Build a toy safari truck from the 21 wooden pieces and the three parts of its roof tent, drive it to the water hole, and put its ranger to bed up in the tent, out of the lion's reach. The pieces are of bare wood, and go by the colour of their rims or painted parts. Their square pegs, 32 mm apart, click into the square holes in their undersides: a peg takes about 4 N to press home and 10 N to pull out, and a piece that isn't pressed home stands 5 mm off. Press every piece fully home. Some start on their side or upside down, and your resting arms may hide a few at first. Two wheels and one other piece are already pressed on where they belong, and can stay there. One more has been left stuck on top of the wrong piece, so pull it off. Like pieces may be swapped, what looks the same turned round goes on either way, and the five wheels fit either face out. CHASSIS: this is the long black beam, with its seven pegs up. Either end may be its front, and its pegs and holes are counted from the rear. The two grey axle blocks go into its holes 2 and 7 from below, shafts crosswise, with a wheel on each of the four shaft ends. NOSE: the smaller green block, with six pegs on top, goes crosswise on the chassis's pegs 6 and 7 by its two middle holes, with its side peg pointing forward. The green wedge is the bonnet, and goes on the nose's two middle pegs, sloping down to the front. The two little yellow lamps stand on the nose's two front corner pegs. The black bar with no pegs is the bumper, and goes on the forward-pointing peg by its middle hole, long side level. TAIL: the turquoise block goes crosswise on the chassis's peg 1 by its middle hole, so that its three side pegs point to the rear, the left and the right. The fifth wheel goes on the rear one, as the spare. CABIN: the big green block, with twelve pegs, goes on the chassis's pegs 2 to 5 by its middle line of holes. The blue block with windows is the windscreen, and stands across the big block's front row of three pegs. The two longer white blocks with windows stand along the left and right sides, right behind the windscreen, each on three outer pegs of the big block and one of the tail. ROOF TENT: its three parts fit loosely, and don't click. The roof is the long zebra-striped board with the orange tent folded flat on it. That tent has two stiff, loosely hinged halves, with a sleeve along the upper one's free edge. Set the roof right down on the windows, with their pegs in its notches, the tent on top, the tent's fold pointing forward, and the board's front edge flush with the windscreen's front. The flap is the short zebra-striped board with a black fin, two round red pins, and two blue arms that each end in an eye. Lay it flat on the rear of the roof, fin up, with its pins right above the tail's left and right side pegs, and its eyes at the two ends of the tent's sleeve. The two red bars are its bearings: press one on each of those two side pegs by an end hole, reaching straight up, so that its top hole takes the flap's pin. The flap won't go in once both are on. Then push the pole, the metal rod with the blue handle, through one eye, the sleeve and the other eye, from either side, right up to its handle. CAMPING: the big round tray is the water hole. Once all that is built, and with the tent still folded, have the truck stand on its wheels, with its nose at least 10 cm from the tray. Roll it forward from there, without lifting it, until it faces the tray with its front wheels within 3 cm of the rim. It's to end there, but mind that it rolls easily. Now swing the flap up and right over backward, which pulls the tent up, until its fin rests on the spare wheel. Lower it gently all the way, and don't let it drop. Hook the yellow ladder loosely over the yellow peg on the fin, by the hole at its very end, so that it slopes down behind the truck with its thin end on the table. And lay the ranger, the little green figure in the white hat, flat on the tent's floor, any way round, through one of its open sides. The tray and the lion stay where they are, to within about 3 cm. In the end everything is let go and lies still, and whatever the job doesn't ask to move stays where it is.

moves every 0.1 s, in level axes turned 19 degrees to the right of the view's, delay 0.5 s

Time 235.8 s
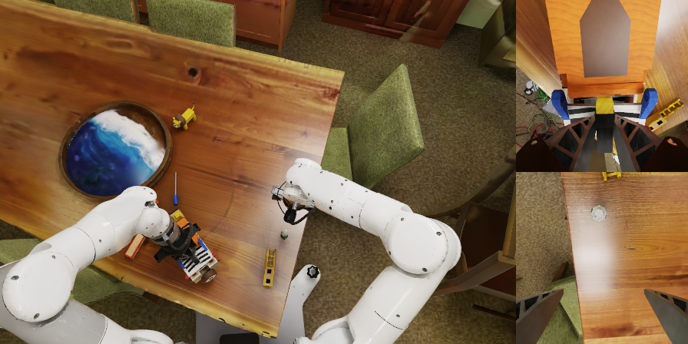C546 R577696485495599514400494503078e642582443 L516694422528596492555491583014e488568372

L500502501496500503490
L500502501
L500503499499500501490
L500503499
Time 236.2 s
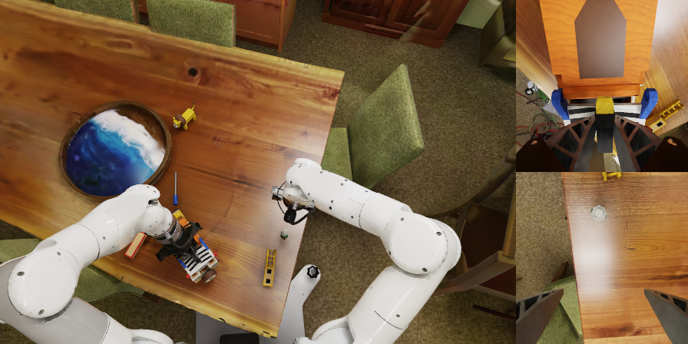C546 R577696485495599514400494503078e642582443 L517695423526596490555494583014e489568375

L500502499498500500490
L500503500
L500503500
L500502499
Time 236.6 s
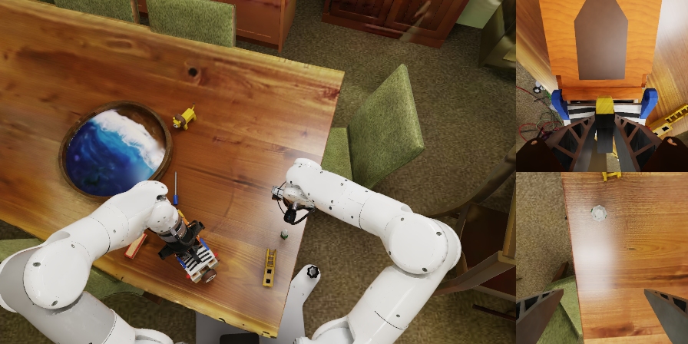C546 R577696485495599514400494503078e642582443 L516696423522596486555499584014e491568379

hold
L500500500
hold
L500499499
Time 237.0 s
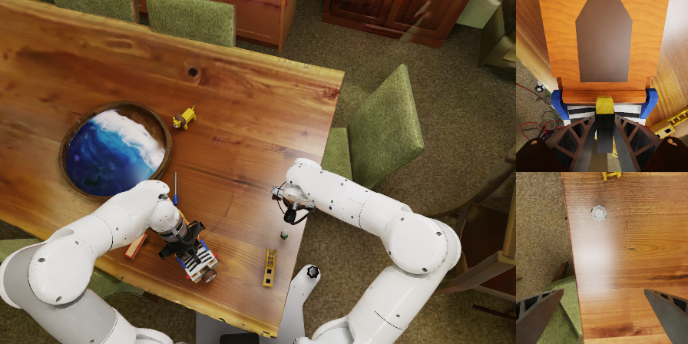C546 R577696485495599514400494503078e642582443 L517697423523596485555501584014e491568380

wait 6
L500500500500500500514
L500500500500500500514
L500500500500500500511
hold
hold
hold
hold
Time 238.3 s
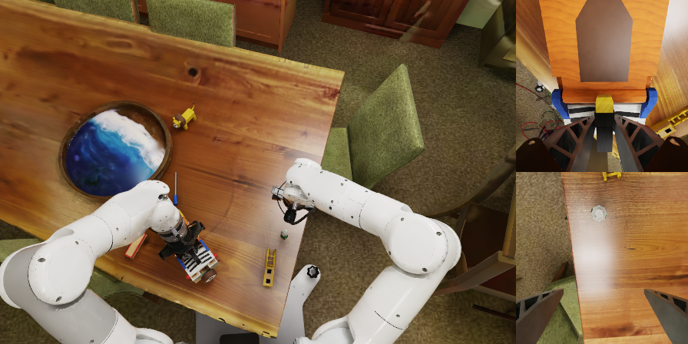C546 R577696485495599514400494503078e642582443 L517697423522596485555501584025e491568380

L499491501
L498482501
L489471509498490505511
L480464515496480509511
L461484530496470514506
L446508538495463518500
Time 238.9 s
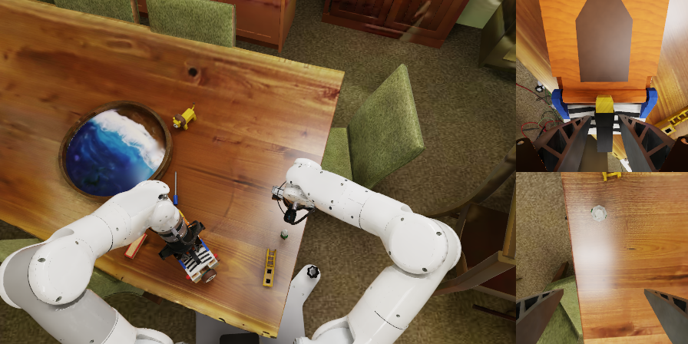C546 R577696485495599514400494503078e642582443 L517696422522596484555501584026e493567379

L443524537495464518500
L445529539497467516500
L446533537498469515500
L446535537500471515500e504540543
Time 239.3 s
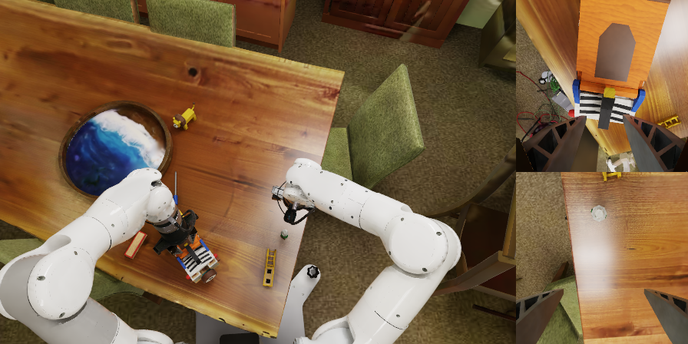C546 R577696485495599514400494503078e642582443 L508685429515598485529510595036e497565380

L448537537501473514500e502546539
L447539537502474514500
L452539535503477512500
L456537533503479511500
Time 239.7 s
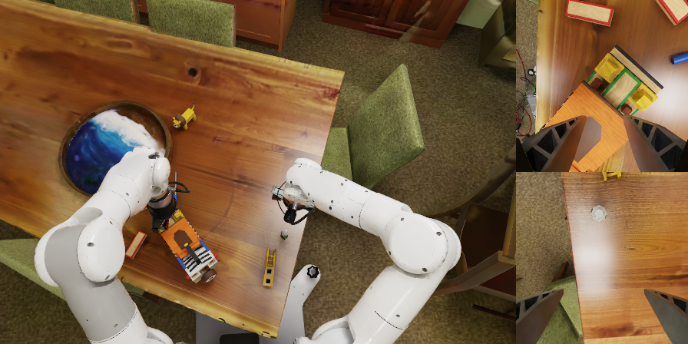C546 R577696485495599514400494503078e642582443 L485697444499598482474517595036e500575396

L468527525502486508500
L479517518502492505500
L490506511502496503500
L497502504
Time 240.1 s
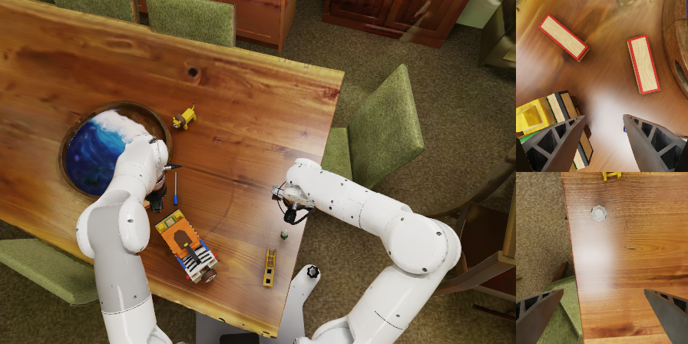C546 R577696485495599514400494503078e642582443 L464714457488597481438507578036e500595410

L499500503
hold
hold
hold
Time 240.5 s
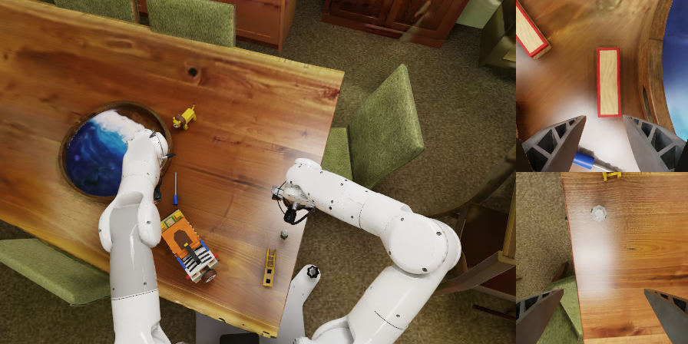C546 R577696485495599514400494503078e642582443 L455722464483597481426500567036e498611415

hold
hold
hold
L500508500
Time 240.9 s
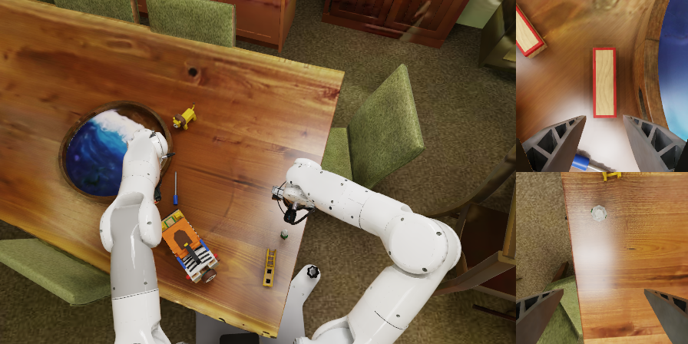C546 R577696485495599514400494503078e642582443 L454722465482597481426500567036e498613415

L499516500500501499500
L498524499
L497526498
L498521498
L498515499
L497507501500500500482
L499503500500500500482
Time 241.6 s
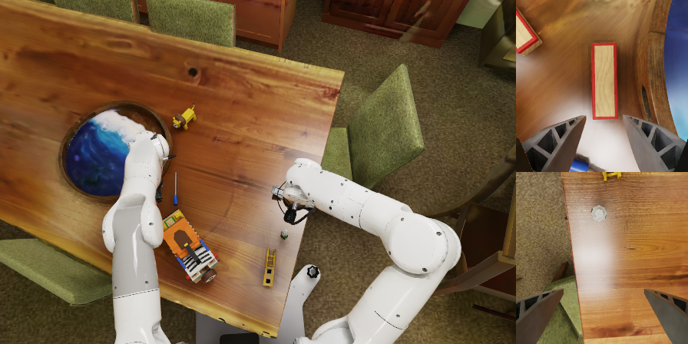C546 R577696485495599514400494503078e642582443 L454728465483597481427500568036e498617416

L498499501500500501488
L499499500500500500489
L499499500500500500489
hold
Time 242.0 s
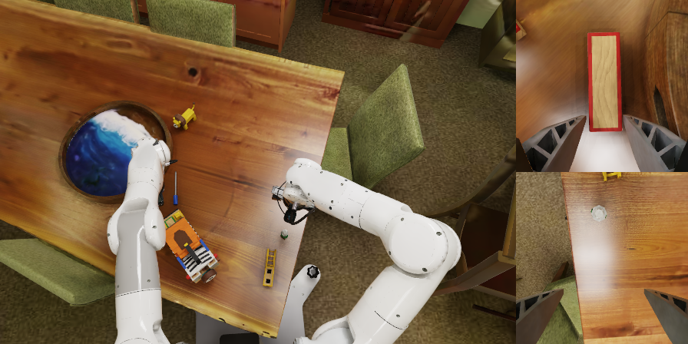C546 R577696485495599514400494503078e642582443 L454735464483597481427501568031e498623416

hold
hold
hold
hold
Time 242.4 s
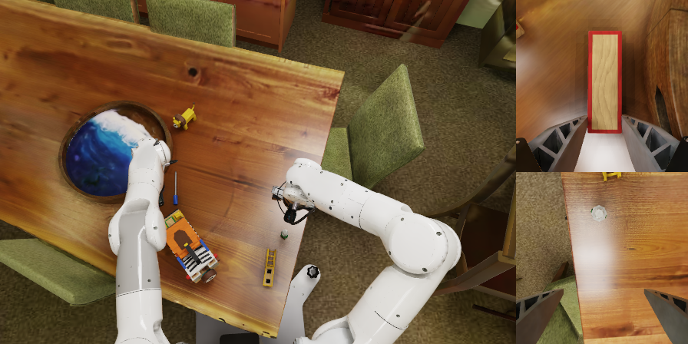C546 R577696485495599514400494503078e642582443 L453735464483597481427500568031e498622415

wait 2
L500492500
L500484500
L501468500503496500490
L502457499505493499490
L512444500509485496490
L520440499512478494490
L532441500514471492490
L542447499514467489490
L554458498511464484490e500456465
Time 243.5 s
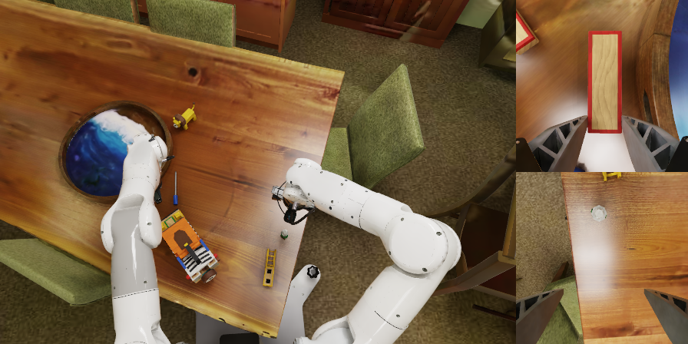C546 R577696485495599514400494503078e642582443 L453722465484597484423497564031e496609412

L559465498508460481490e510463473
L559476496500459480490
L563482496495458477490
L567493497488458476490
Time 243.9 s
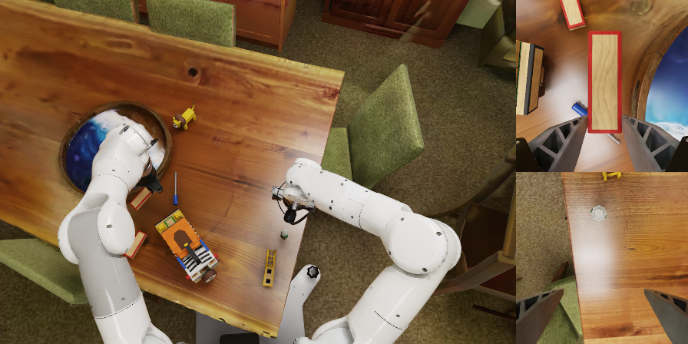C546 R577696485495599514400494503078e642582443 L468694466501600503402501519031e494583400

L569500497482458475490e491509503
L572513498475459474490e481525512
L588520494468457468490e486535524
R492498495501494500500 L593532493464461468490e492546535
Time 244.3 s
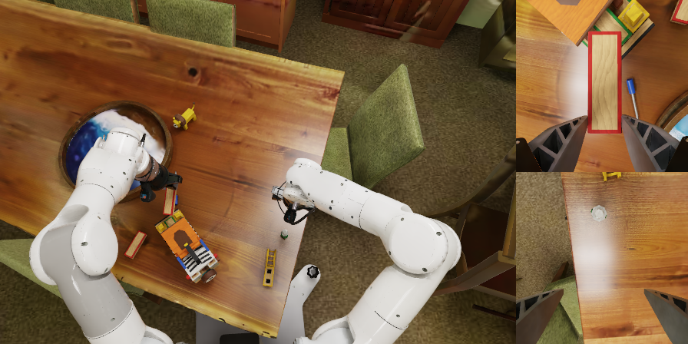C546 R577696485495599514400494503078e642582443 L488685466523597511407525471031e496574393

R484496489502488500500 L594542491462463468490e489559538
R467488475504474501467 L581540490467472473490e488557532
R455482466507462501467 L565534490474481479490e487551523
R449480460509456500481 L536517494486491488490e488531509
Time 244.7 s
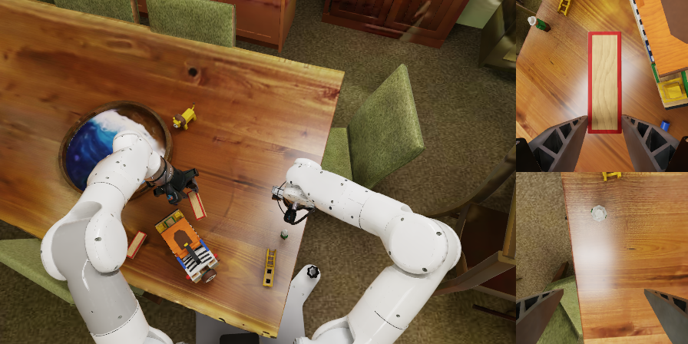C546 R577696485495599514400494503078e642582443 L505688467539592508434534433031e498577398

R449481460511453499500 L510502501498498496490
R451486463513453499500 L500497504
R454492466514454498500
R465504476512462497500 Le491504496
